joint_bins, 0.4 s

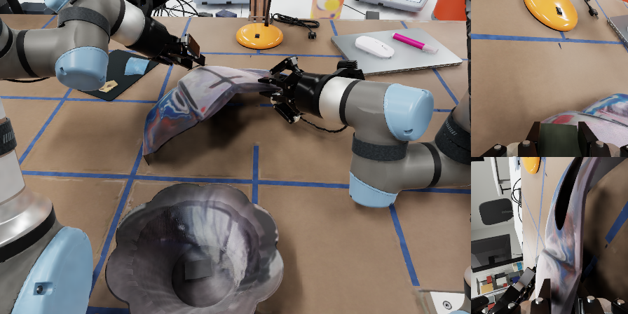R joints 99 -45 134 -245 -57 84, 507 -14 87, 67 66 -34, -33 -15 -93, 22. L joints -82 -118 -123 -2 50 11, 611 152 77, 45 -58 -68, -35 -81 47, 38. Camera -68 11 481, 68 5 -73, 6 -100 -1

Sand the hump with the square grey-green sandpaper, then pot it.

128 128 129 129 128 128 1 129 127 130 123 127 128 1
